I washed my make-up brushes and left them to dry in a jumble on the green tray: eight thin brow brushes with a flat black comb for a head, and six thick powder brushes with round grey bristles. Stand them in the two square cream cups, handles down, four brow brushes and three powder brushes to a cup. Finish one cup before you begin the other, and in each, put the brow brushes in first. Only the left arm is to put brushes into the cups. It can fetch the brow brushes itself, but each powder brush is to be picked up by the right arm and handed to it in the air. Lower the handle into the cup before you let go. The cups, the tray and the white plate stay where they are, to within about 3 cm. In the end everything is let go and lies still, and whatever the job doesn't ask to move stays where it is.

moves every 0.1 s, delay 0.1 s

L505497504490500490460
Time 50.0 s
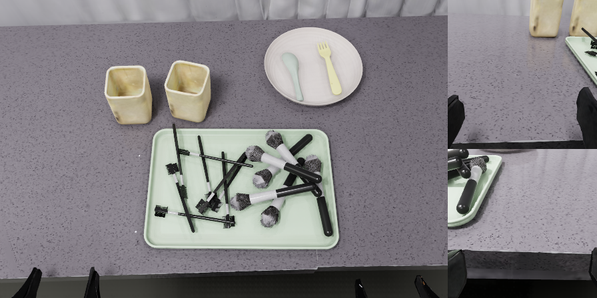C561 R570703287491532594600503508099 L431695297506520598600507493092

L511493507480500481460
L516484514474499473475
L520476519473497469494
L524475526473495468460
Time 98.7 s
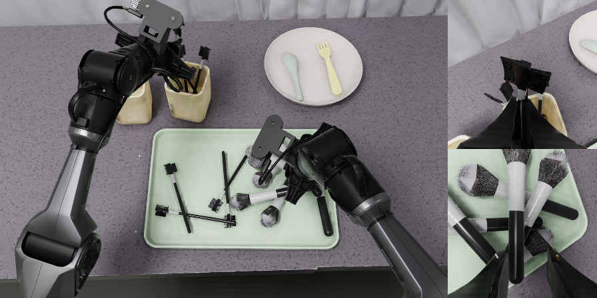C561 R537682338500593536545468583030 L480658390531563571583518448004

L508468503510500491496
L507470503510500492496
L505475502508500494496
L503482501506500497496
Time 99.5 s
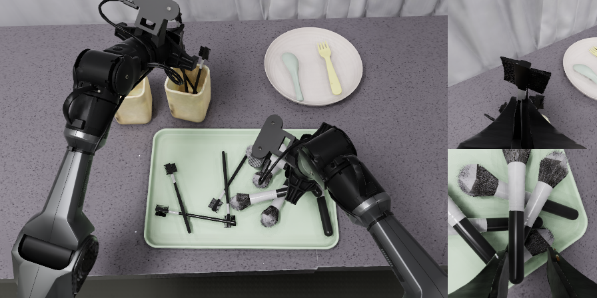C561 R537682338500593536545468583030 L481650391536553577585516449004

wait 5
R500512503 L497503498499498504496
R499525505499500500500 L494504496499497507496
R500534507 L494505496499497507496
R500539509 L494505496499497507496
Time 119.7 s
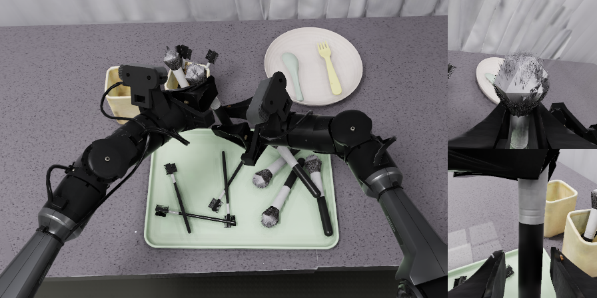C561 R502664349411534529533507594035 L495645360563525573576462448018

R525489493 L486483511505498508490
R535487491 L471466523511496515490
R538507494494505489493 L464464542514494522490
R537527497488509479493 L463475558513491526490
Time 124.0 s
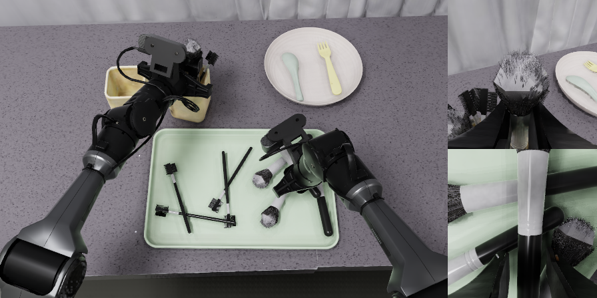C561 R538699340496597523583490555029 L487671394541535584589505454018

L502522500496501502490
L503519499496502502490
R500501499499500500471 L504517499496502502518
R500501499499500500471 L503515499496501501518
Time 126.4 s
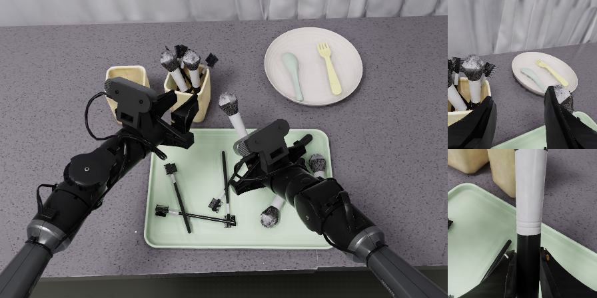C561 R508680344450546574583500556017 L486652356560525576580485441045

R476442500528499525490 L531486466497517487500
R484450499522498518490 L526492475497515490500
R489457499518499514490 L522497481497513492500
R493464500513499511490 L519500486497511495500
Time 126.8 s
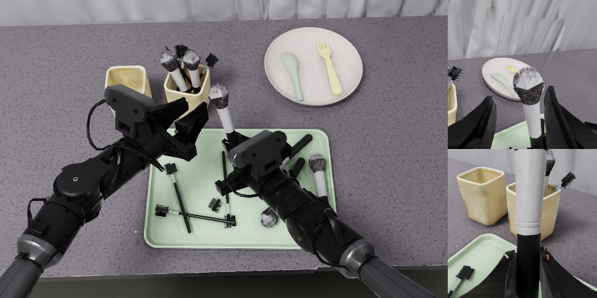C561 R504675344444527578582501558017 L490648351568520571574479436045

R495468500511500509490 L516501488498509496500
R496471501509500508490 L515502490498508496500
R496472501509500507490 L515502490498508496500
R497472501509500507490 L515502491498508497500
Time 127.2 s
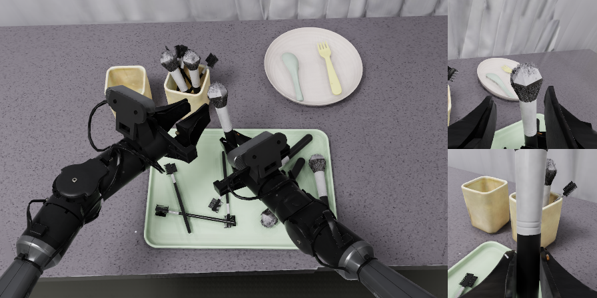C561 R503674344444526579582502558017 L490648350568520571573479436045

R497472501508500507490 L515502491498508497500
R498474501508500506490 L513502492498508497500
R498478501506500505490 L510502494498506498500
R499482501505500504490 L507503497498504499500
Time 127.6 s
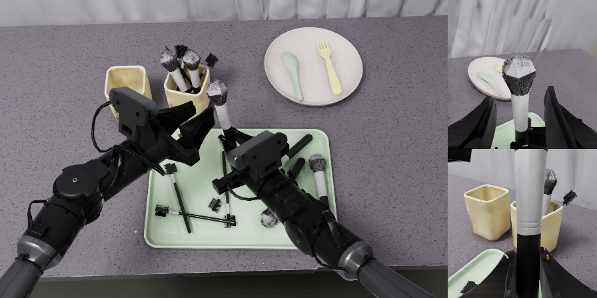C561 R502671344443520579581502558017 L493647348572519566569476432045

R500488500503500503490 L503503500
R500493500 L501502501
R500497500
hold
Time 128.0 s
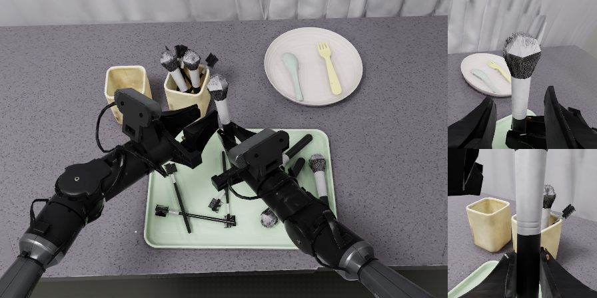C561 R502668345442517580581502558017 L494649348574519565568475431045

hold
hold
hold
hold
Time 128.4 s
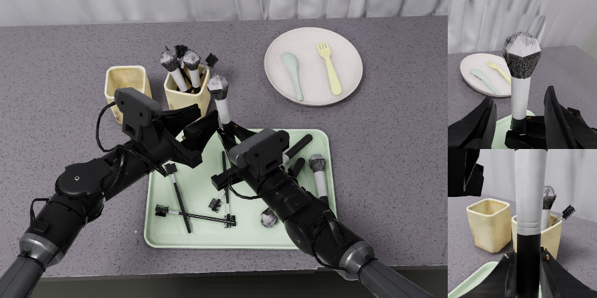C561 R502668345442517580581502558017 L494648348574519565568475431045

L507499509
L515498517501500499500
L519499520
L518499518
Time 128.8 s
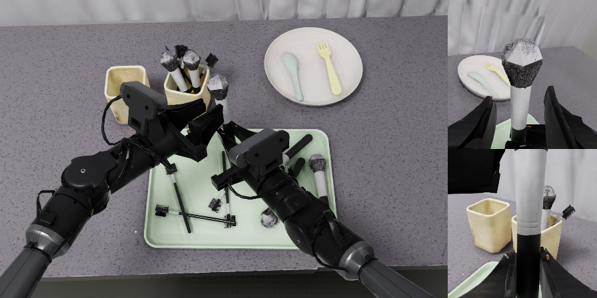C561 R502668345442517580581502558017 L498649352575519564566475430045

L511497514
L506496509
L502496504
L501496502
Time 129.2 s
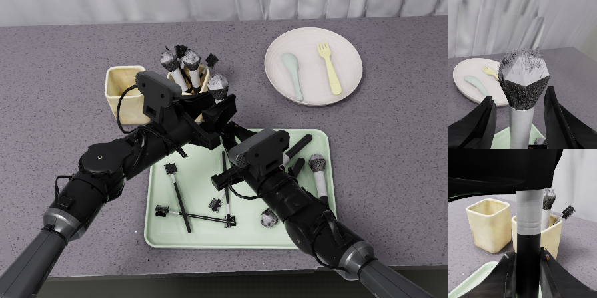C561 R502668345442517580581502558017 L501649356575519564566474430045

L500496500501498500460
L499496500501498500460
L499497500501498500470
L499497500501498500482
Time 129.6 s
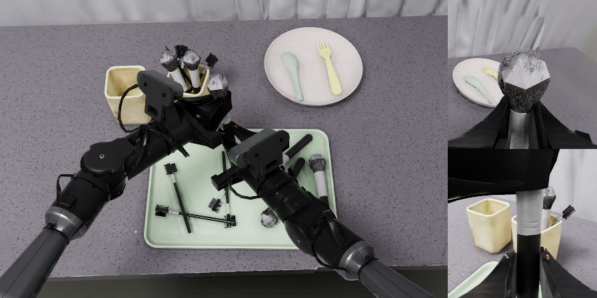C561 R502668345442517580581502558017 L502649356575519564566474430018

L499497500501498500482
L498497500501498499482
R500500500500500500520 L498497499
R500500500500500500520 L498497499
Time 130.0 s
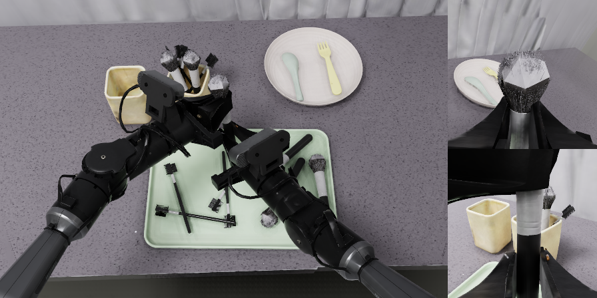C561 R502668345443517580581503558020 L502649356574519565568475431018

R500500500500500500515 L498498499
L500497498
L501498498
L501499498
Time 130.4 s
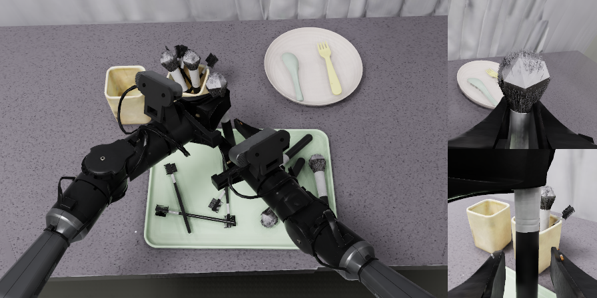C561 R502668345442516580581503558035 L501648356573518566568474432018

L501499498
R504499494 L501500498
R508496488
R515494478 L485485504508496505490
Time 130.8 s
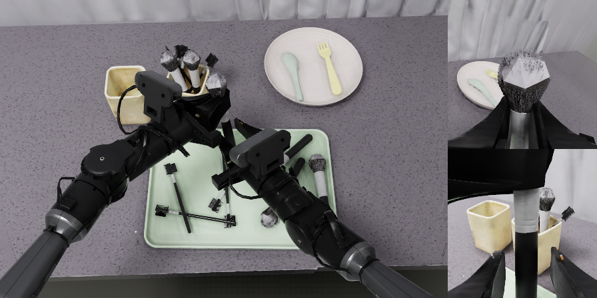C561 R504665342442515580581503558035 L501648356573518566568475431018

R520495471 L469468510515491510490
R538499486498506498500 L455462524521484515490
R553504506496512499500 L448461536524478517490
R565509523496517499500 L445471548521471517490
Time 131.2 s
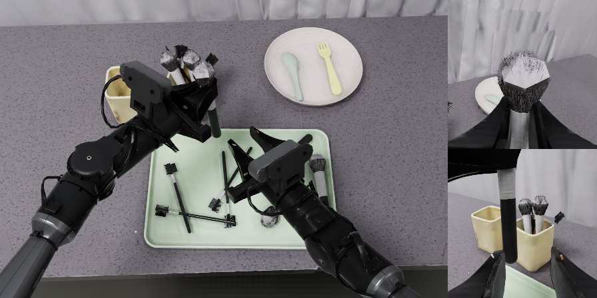C561 R513661338446513583584503554035 L492638360565513575576496435018

R569513530495519499500 L444480556518467516490
R570514530496519499500 L451498563509463509490
R570514529496519500500 L458516568503461503490
R571513527497519499500 L474526555499468496490
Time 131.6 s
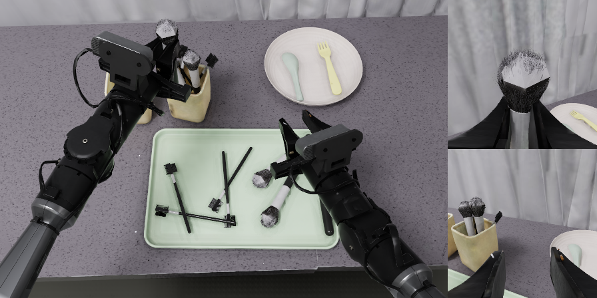C561 R535661347465514593594504535035 L477634378533508594593513467018

R571511526498519498500 L487527540499476493490
R559511522498515498500 L494516523500484494490
R548511519498512497500 L496505514502489497490
R531511515498508498500 L493495507504493500490
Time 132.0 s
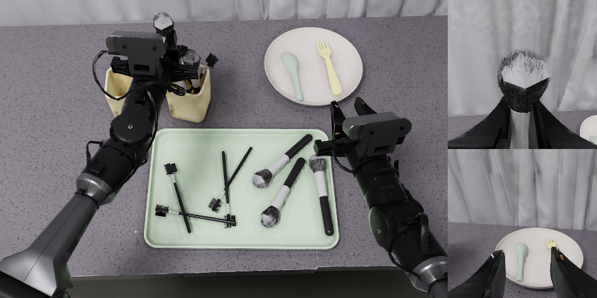C561 R554661353483514598599503517035 L476645389516512598599502484018

R520510511498505498500 L492490503504495502490
R511510508498503498500 L492489502504496503490
R507510507 L492489502505496504490
R504511506 L492490502505496504490
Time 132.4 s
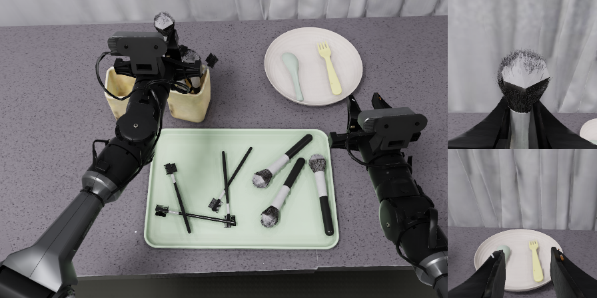C561 R558661355487514598599502513035 L476645389515512598599500485018

R504511506 L492490502504496505490
R504511506 L494491501504497504490
R503511505 L496494501503498503490
R503509504 L498497500
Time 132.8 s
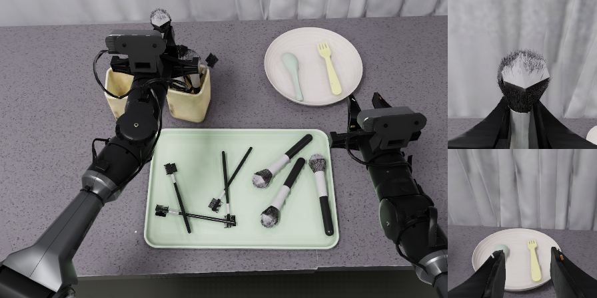C561 R559663356487515598599502513035 L474643389511508599599504488018

R502505502
R501502501
hold
hold
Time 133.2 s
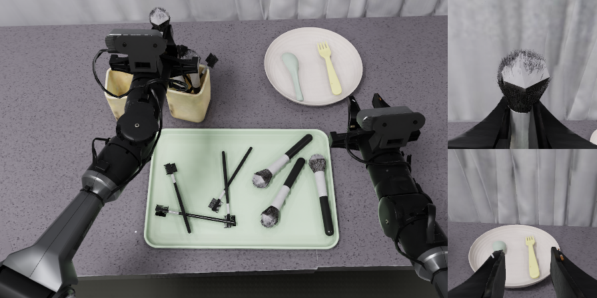C561 R559663356488516598599501512035 L474643389511508599599504488018

hold
L500513500
L500526501
L501539501
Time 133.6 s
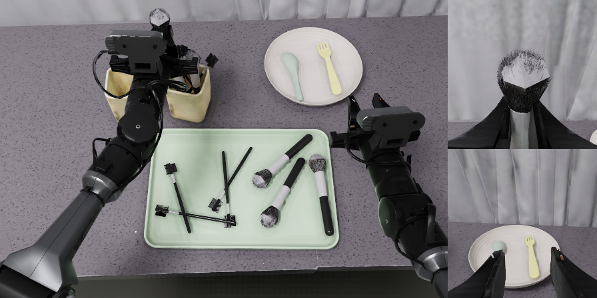C561 R559663356488516598599501512035 L474645389511508599599504488018

L501546502
L500545503499499500490
L498540503
L496535502501497500490
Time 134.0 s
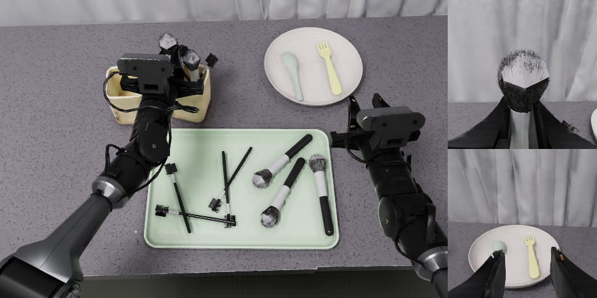C561 R559663356488516598599501512035 L476664389514512598599504485018

L495533502502496500490
L494525502503496499490
L493518502504496499490
L493508502504496499490
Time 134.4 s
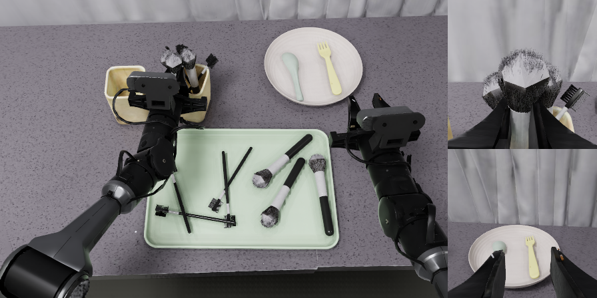C561 R559663356488516598599501512035 L477674390514515598599504485018

L493503502504496500490
L492498501505496500490
L492495501505496500490
L492494501505496499518
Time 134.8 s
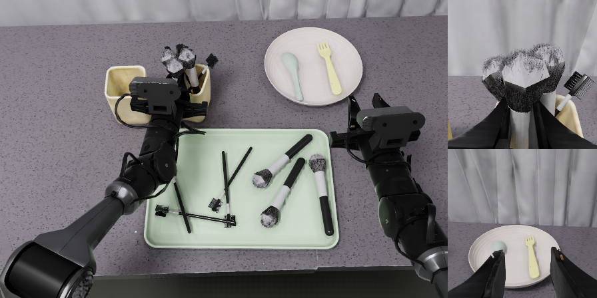C561 R559663356488516598599501512035 L477677390514515598599504485018

L492493501505496499518
L492493501505496499514
L492493501504496500500
L493494501503496500500
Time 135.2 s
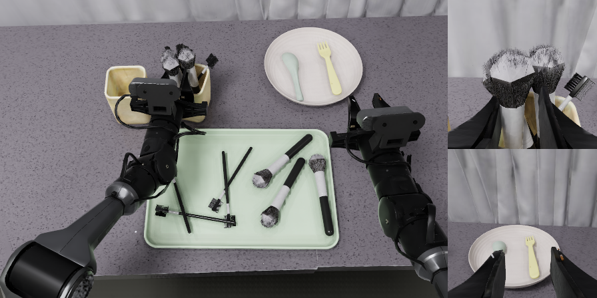C561 R559663356488516598599501512035 L476676390513512598599504487035

L495496500502498500500
L497498500
L497499495
L498498490
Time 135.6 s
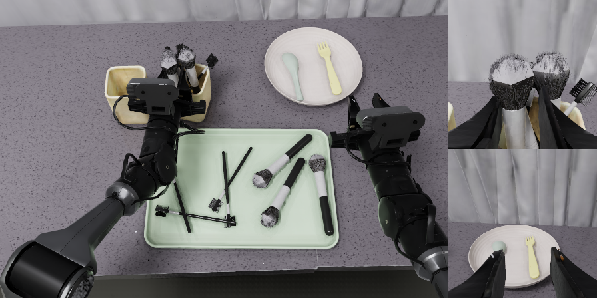C561 R559663356488516598599501512035 L475676389511512599599505489035

L498497482
L499491475
L498495465493506494488
L496500459485511489488
